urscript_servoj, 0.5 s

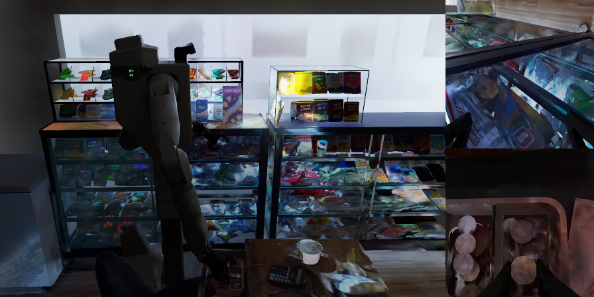R joints -11 -68 86 70 -100 19 0, 257 -583 -454, 54 -4 -84, -19 -98 -8, 24. L joints -39 -3 6 -136 -89 -7 48, 352 248 -100, 75 1 -66, -66 1 -75, 89. Camera 62 -1807 640, 13 93 -34, 99 -14 0
servoj([-0.1911, -1.1807, 1.5039, 1.2154, -1.7475, 0.3267, -0.0041]) # right
rq_move(188) # right
servoj([-0.6797, -0.0579, 0.1080, -2.3764, -1.5463, -0.1146, 0.8347]) # left
rq_move(3) # left

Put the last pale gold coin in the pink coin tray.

servoj([-0.1883, -1.1447, 1.5058, 1.1654, -1.7509, 0.3200, 0.0122]) # right
rq_move(150) # right
servoj([-0.6821, -0.0563, 0.1133, -2.3774, -1.5413, -0.1171, 0.8334]) # left
